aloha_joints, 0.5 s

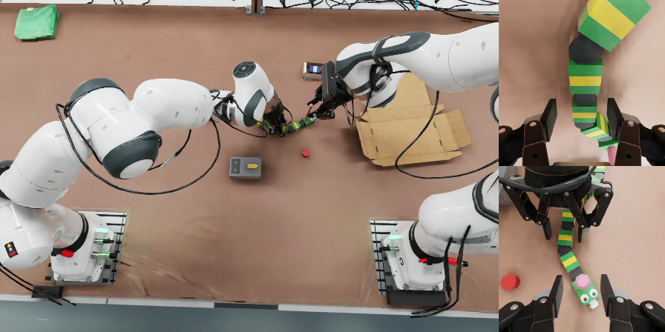R joints -9 16 38 -138 62 156 -120, 439 -212 104, 0 57 -82, 100 -1 0, 44. L joints -60 50 6 -89 -43 152 -106, 407 -118 23, -4 -38 -92, 99 -11 0, 56. Camera -142 -15 1094, 35 1 -94, 2 -100 -1
[-1.050, 0.874, 0.104, -1.561, -0.747, 2.645, -1.856, 0.64, -0.157, 0.281, 0.664, -2.410, 1.088, 2.730, -2.096, 0.50]

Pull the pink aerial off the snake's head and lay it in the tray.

[-1.050, 0.874, 0.104, -1.561, -0.747, 2.645, -1.856, 0.64, -0.153, 0.277, 0.660, -2.411, 1.088, 2.729, -2.095, 0.51]
